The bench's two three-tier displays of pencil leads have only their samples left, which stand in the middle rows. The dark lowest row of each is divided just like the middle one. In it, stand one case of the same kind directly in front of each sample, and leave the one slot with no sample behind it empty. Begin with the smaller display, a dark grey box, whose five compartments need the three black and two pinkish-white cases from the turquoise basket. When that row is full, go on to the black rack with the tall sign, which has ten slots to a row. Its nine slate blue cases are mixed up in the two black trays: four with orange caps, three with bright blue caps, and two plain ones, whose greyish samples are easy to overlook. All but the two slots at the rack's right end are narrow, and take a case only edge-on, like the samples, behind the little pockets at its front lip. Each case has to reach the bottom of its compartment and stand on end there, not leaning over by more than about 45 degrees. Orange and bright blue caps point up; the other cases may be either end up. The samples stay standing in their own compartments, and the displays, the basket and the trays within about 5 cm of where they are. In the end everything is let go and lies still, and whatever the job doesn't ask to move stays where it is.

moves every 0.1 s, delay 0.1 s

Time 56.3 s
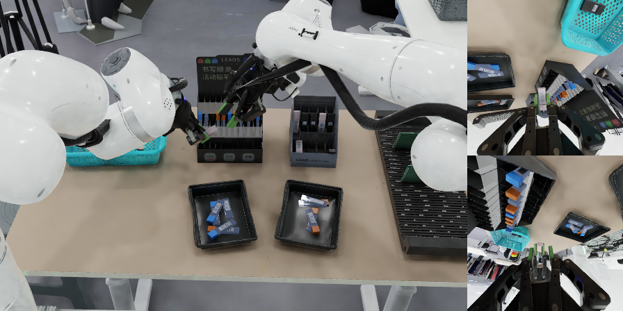C542 R497695505446584492546521414033e594627407 L484706502541583538460478589015e424604379

L506500497502495495490
L503499499
hold
hold
hold
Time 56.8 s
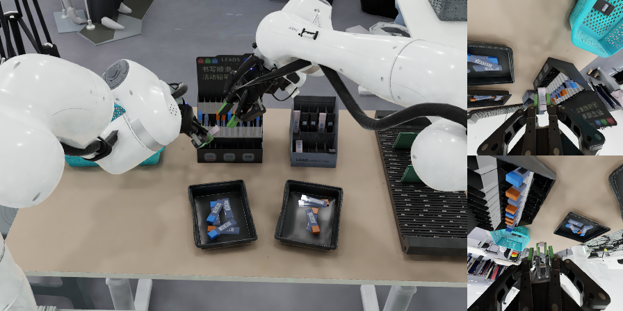C542 R497695505446584492546521414033e594627407 L486706501543579543454479586015e424604378

hold
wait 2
R495505499
R490510497
R488513497
R489513499
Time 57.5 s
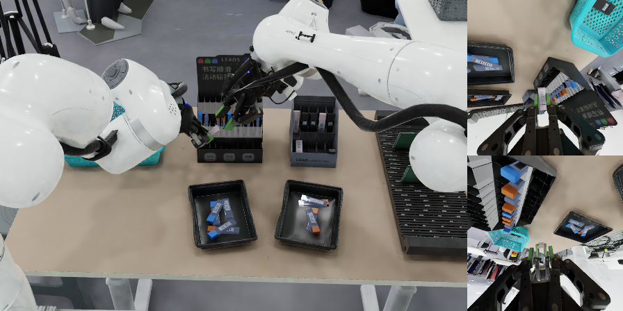C542 R495697504446584491546521414033e593628407 L486706501544579543454479586015e424604378

R493510500
R493510500
R495506500500500499467
R498502500500500499467
R500500501500500500471
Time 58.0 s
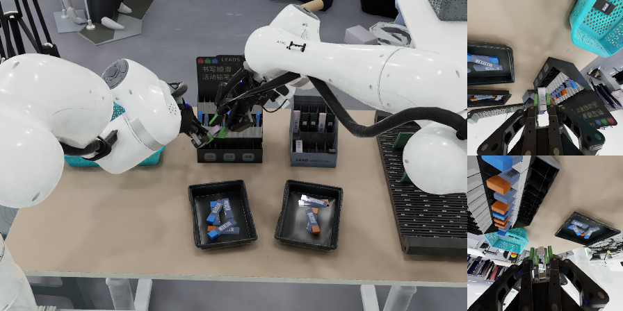C542 R492702503446584491547521414025e592630408 L486706501544579543454479586015e424604378

R500501501500500500479
R500501501500500500484
R500501501500500499484
R500501501500500499484 L499500500500500500515
L499499500500500500515
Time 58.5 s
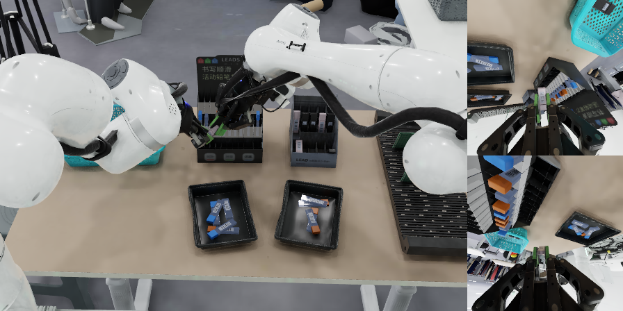C542 R492701503446584491547521414016e591630408 L486706501544579543454479586015e424604378

L499498499500500500515
R500499500 L499498498500500500506
R509499503505496496490 L494491493501508504500
R519501508509492491490 L489484490501515507500
R530500508511491489490 L480485495500517508500
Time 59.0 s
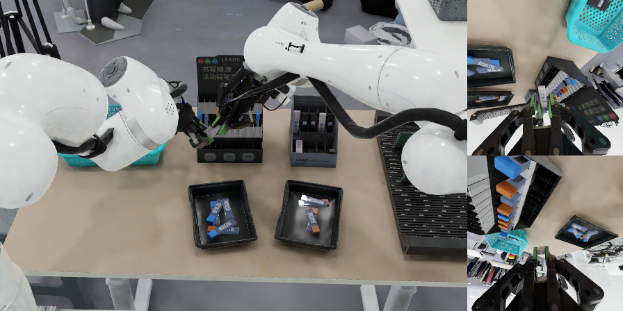C542 R494702505450586494551523417016e591630408 L485703500544580541461476589030e422604377

R534500505511491490490 L476494503500517508500
R525501502507494494490 L487502506500510505500
R524502501507494494490 L488504509500510505500
R529503504509492492490 L483507512501514506500
R525501503507495494490 L484505511499510505500
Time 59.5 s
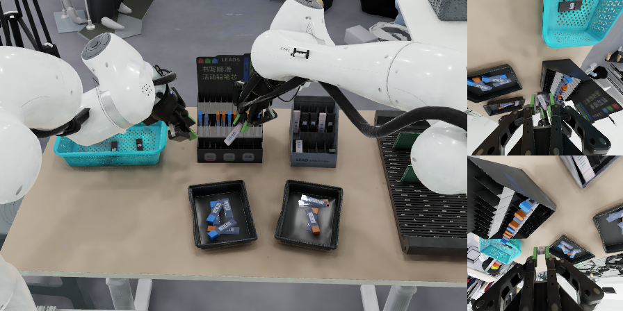C542 R508703508464593502566527430016e594625404 L476701501544585530488472595030e418603377

R524499501507494494490 L487503511500511504500
R529502504510491492490 L486506511501515506500
R526503504508495493490 L483507511500510505500
R525501501507495494490 L485503512500510505500
R528501503509492491490 L486505510501514506500
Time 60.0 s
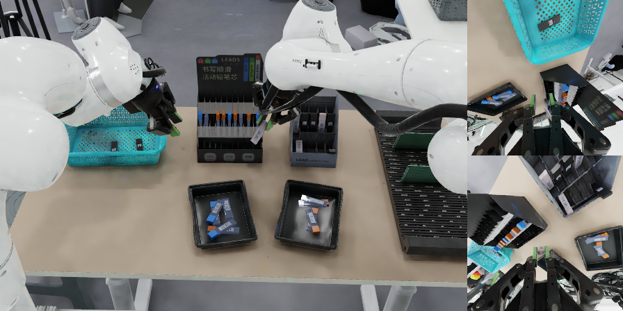C542 R522703510475596512576527441016e597619399 L468703506541588522511471595030e423605383

R525501503508494493490 L484506510500511505500
R524500501508494494490 L484504512500511505500
R527501503510491492490 L484505512501515507500
R535503505512490489490 L475509516500518509500
R531502502512490489490 L476507517500518509500
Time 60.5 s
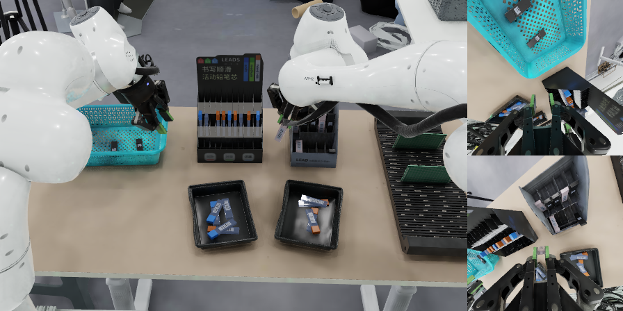C542 R536703512487596525587523457016e600615393 L459706512536592513538473588030e429609389

R526501502512490490490 L477507516500517508500
R526501502512490490490 L476507516500517508500
R525501502512490490490 L478509515500518508500
R522501502512491489490 L479511515501518508500
R519501502512491490490 L483515512501517508500
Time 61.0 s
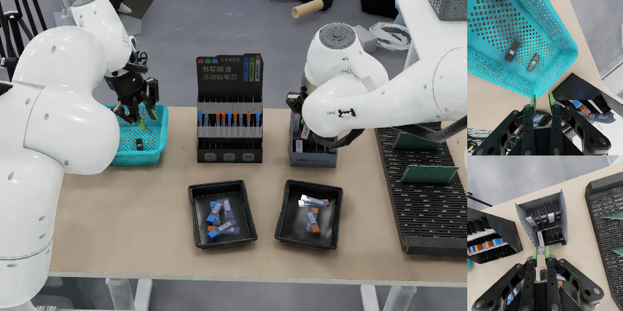C542 R550703514499590544597512478016e605611387 L447711519525597504568479570030e434615400

R519500502512491490490 L485517510501517508500
R516503501510492492490 L489518508500518508500
R513505500507495494490 L491516507500516508500
R506505500503497497490 L494510504500510505500
R504505500 L497508503501509504500
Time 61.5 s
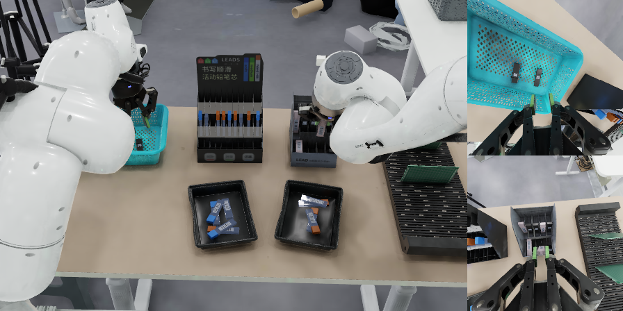C542 R558705516505581558600500492016e607609384 L441719523513599500588489546030e438621408

R503506500 L496508502501510505500
R503507500 L496510503501509505500
R502505500 L498507503501506504500
R501502499 L497505502501507504500
L496506502500509504500
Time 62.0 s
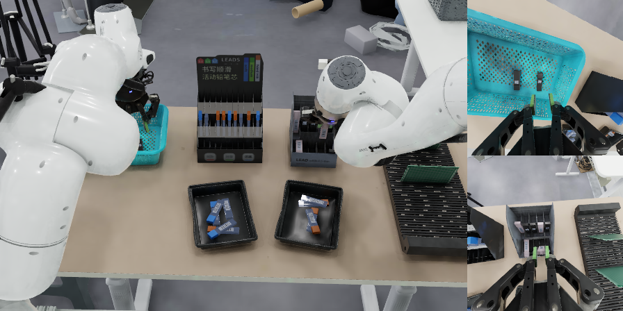C542 R560707516505581558600499493016e607609384 L439722524506600500595495532030e439623409

L497508502500510505500
L497507503501508504500
L499503502501504503500
hold
hold
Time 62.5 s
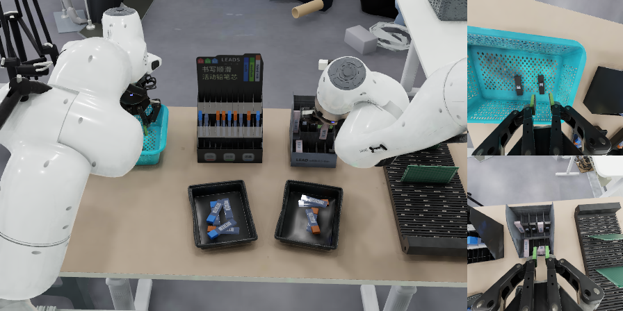C542 R560707516505581558600499493016e607609384 L438725525500600500598500520030e440624410

hold
hold
hold
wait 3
R501505499 L499509500
R503510498500499500490 L499518500
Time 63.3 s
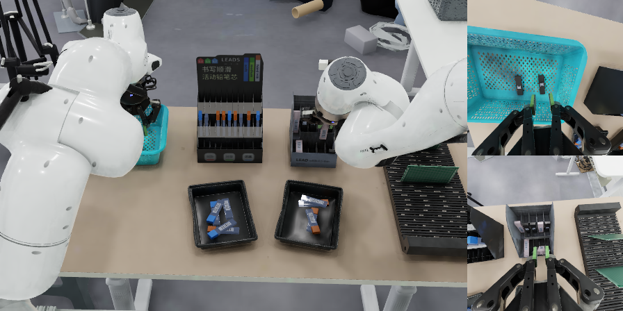C542 R560707515505581558600499493016e607609385 L438725525499600500598501520030e441624410

R502517499 L500524501
R501520501 L502523501
R499522502 L501517501
R499521502 L500513501
R500517501 L501508501
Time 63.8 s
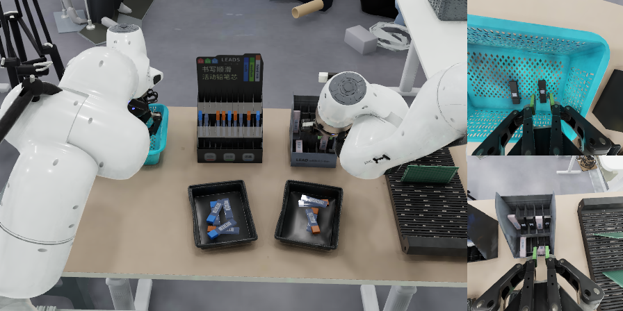C542 R561716515504581558600499494016e606611387 L438735525499600500598501520030e442627412

R500514501 L501505500
R500508501 L501503500
R500505501 L501502501
R499502501501500500514 L501501501500500499470
R499501501501500500510 L501501501500500499470
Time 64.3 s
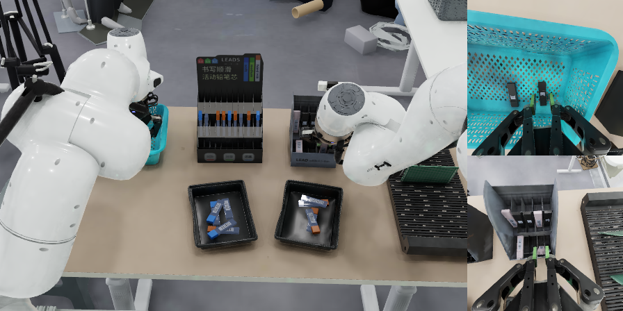C542 R561721515504581558600500494016e604612390 L438737525499600500598501520028e443628413

R500501501500500500510 L501500501500500499474
L501500501500500499483
R500491496 L501500500500500499485
R499481491 L500500500500500499485
R499468483496503503500 L501489499500502500485
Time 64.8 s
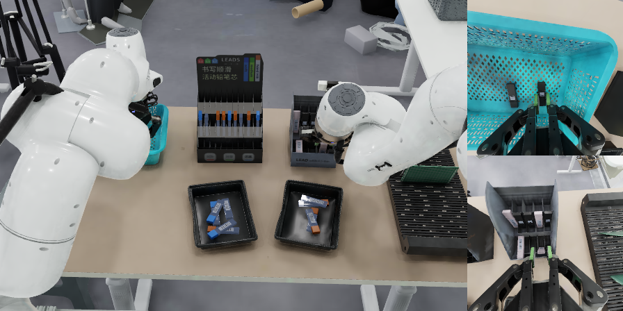C542 R560719514504581559600500494026e604612389 L438737525500600500598500520015e442627412

R499463479492507507500 L501479499501503500490
R484465483488508509507 L505461497505509500490
R468468487488509510507 L507452494508515499490
R459481494489508509505 L515459488509515499490
R463489499491507507500 L518471486507512499490
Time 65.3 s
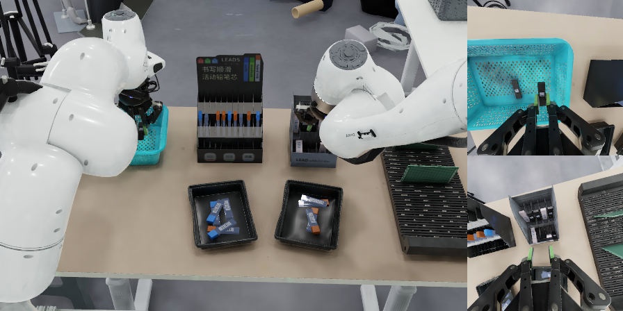C542 R552702506499589546597512480033e608607380 L441721524502600508600498504015e438620405

R469496502492506506500 L520481488506511500490
R468493501491506507500 L523486487506512500490
R468491500491507508500 L526489483507513500490
R473492501492506506500 L525496484507510499490
R472494500492506507500 L525496485507511499490
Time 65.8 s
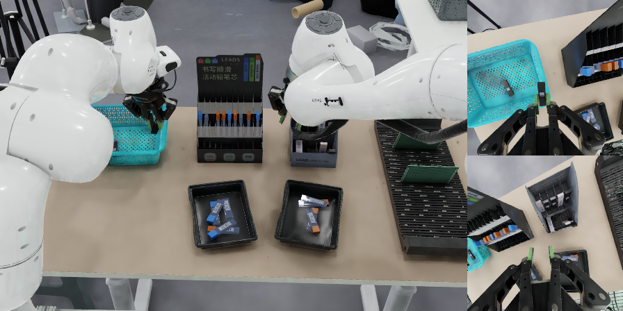C542 R536698506492594533592520466033e602611386 L454712518506598519598497481015e433611393

R469493499490508509500 L525495485508514499490
R478494500492505506500 L520495488506510499490
R480495501492506506500 L517497488506510499490
R475494500490508509500 L519496489508514500490
R470492499488509511500 L529494484510517498490
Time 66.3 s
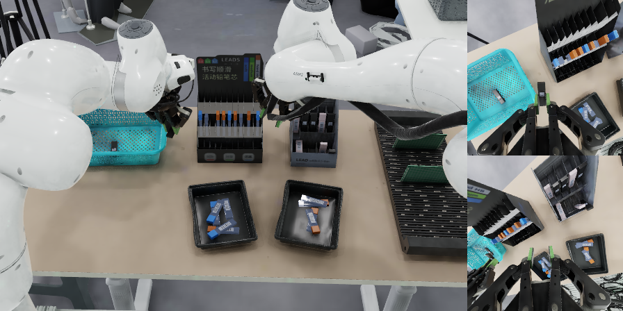C542 R523695506483596520583525451033e598615392 L465709512513595529591500460015e429607386

R472492500488509510500 L524496484509517498490
R476494501489509510500 L519496488509517499490
R477494500488509510500 L520496489509517498490
R479494500488509511500 L519497489509517498490
R480495500488509511500 L516498490509517498490
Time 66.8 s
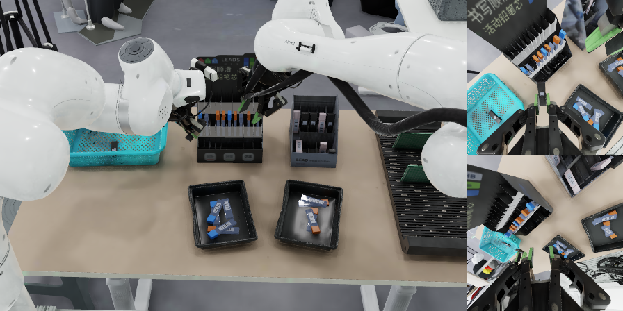C542 R510692505467594505568527432033e594621399 L478707506526589538574507433015e424605380

R482495499489509511500 L516497491509517498490
R483495499488509510500 L516497491509517498490
R485495499488509510500 L512498492509517498490
R487496500488509510500 L511498493509517498490
R490502500494506507500 L506499496506509498490
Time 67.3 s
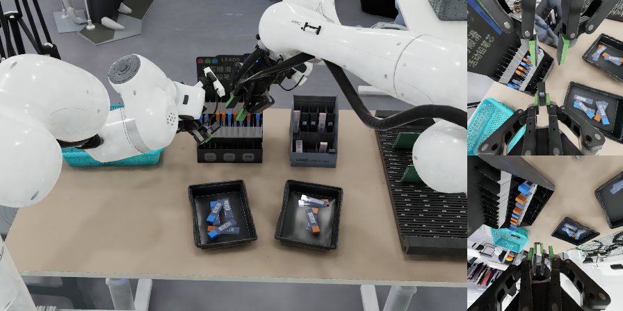C542 R502690505450586493550522416033e594626405 L486705502541581542550519415015e423604378

R492506499499501502500 L502500499502502499490
R492507498
R495505498
R498505501
R497505500
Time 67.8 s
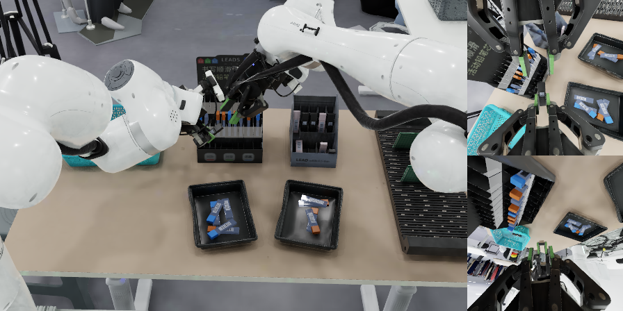C542 R499692505447584492547521414033e594627406 L487705501544579543546521414015e424604378

R495506499
R494506499
R497503500
hold
hold
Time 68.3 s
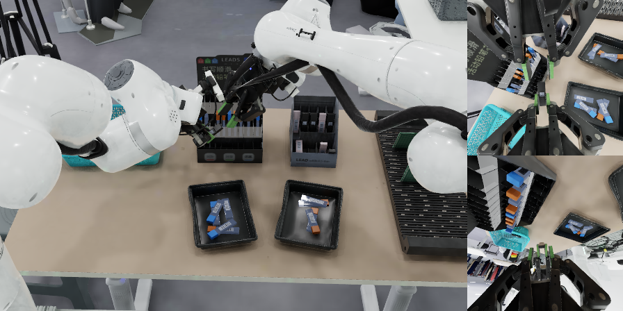C542 R497695505447584492547521414033e593628407 L487705501544579543546521414015e424604378

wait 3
R495506498
R491512497
R490515497
R491513499
R496506500500501501467
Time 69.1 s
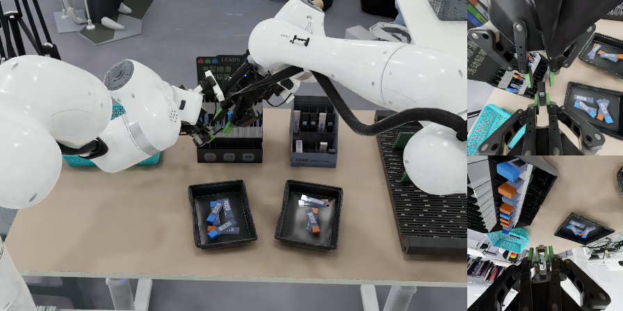C542 R494699504447584491547521414033e592629407 L487705501544579543546521414015e424604378

R498503501500500501467
R500501500500500500470
R500500500500500500479
R499500500500500500484
R499501500500500500484
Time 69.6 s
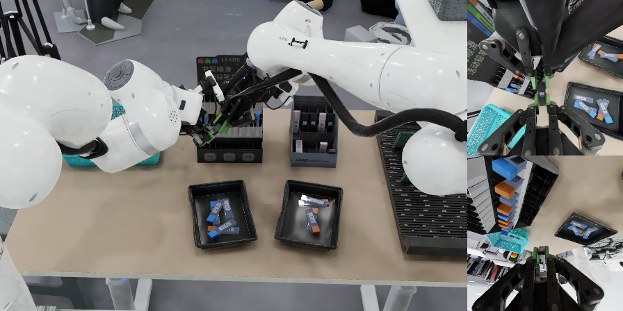C542 R494700504446584492547521414015e591629407 L487705501544579543546521414015e424604378

R499500500500500500484 L500499500500500500515
L500499500500500500515
L499498499500500500515
R501500500 L498497498500500500507
R510501505505496495490 L493489494497494500500
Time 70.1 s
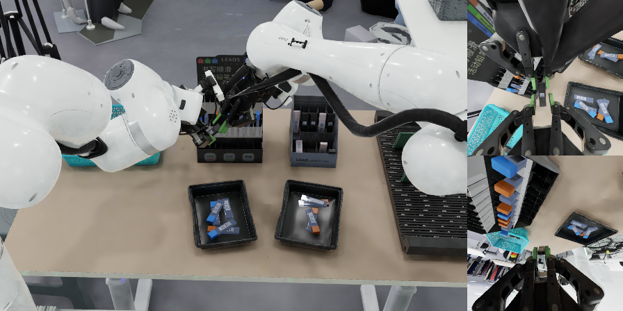C542 R493700504446584492547521414015e591629407 L487705501543579543546521414030e423604377

R519501509510492491490 L487481489493488501500
R523500507510491490490 L475485496492487502500
R521500503509492492490 L466496505493488502500
R519502502507494493490 L470504511495491501500
R516502502507495494490 L476505512496493501500
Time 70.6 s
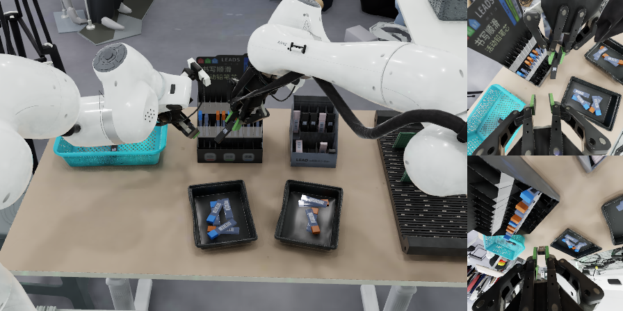C542 R502701507459591498560526424015e591627406 L476700501535584542561513422030e416603373

R516501502507494493490 L472505514495492501500
R518501503508493493490 L466507517494491502500
R512500501505496496490 L481504510496495501500
R512501501505496496490 L481504510497494501500
R516502502507494494490 L475505512496492500500
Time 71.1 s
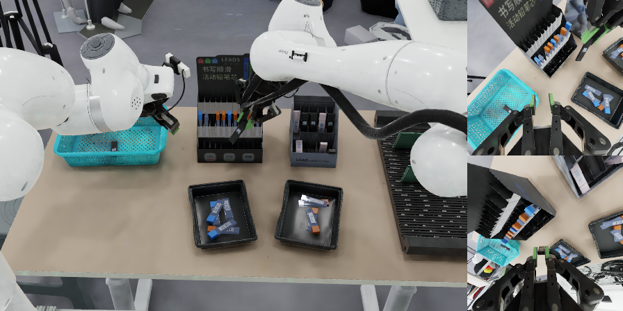C542 R509701508468595505570527434015e593624402 L463703507528588539571508430030e418603377

R519501502509494492490 L465508516495491501500
R520501501509493492490 L469506517494490501500
R521501502509492492490 L471507516493489501500
R519501503507494494490 L475506513494492501500
R520501503508493493490 L474504513494491501500
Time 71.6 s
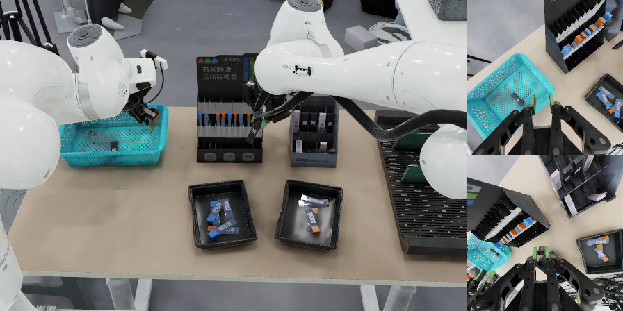C542 R519702510479597516581526447015e594620398 L447707514520592535582503443030e420605382

R523502503510491491490 L473505513494488501500
R517501502508495493490 L479505511495492501500
R518501501508494493490 L481504511495492501500
R522501503510491491490 L479505511493488500500
R528502504512490490490 L472508513491486502500
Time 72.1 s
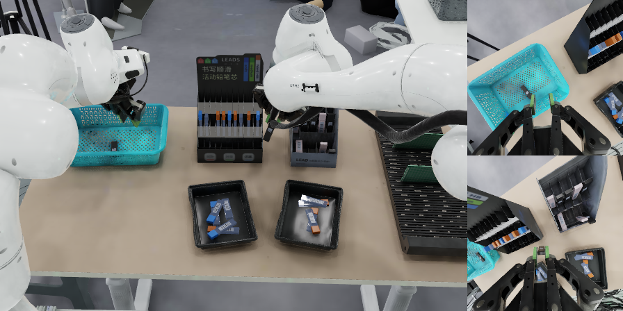C542 R528702512490595528590521462015e596616393 L435709520513595528591499459030e424608389

R528501503512490490490 L478510513491486502500
R525500503512490490490 L484513510492486501500
R523501502512491490490 L484516508492487501500
R521502502512491490490 L489517506492487501500
R518501502511491490490 L493515505493487501500
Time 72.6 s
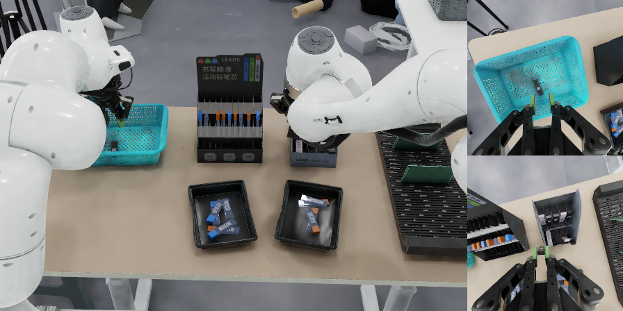C542 R541702515500588547598509483015e600612388 L424716524505599516599498484030e430614400

R511500501507494494490 L497509503496492500500
R509502500505497496490 L497507502496493500500
R508503500504497497490 L497507501495492500500
R508505500504497497490 L497509502495493500500
R506503500502498499490 L499507503497495500500
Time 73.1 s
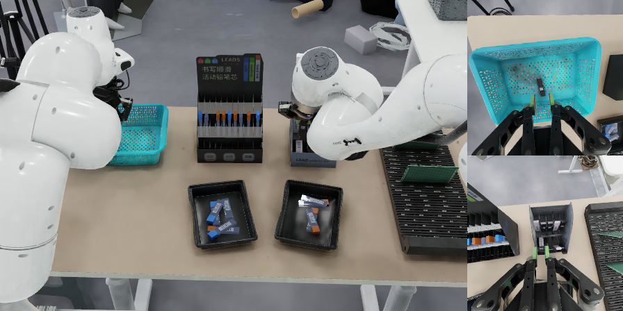C542 R546704516504582557600500493015e602611386 L422721525501600508600499500030e433619406

R505503500 L498505501497494500500
R503504499 L498505501496493500500
R504506499 L498507502495493500500
R504506500 L498506502496493500500
R503504500 L499503501498496500500
